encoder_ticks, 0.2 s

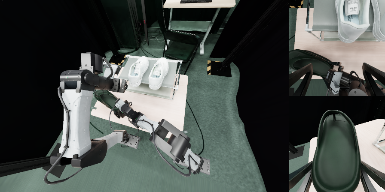R joints 69 125 75 31 -6 6, 200 339 103, 24 91 -34, 94 -30 -14, 85. L joints 13 76 99 -84 6 10, 274 277 316, 50 1 -87, 3 -100 0, 98. Camera 59 3 717, 40 23 -89, 27 -95 -13
2835,3473,2900,2397,1985,2119,85,2201,2917,3176,1095,2114,2165,98

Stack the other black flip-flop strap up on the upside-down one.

2838,3498,2885,2455,1995,2121,45,2201,2917,3176,1095,2114,2165,98
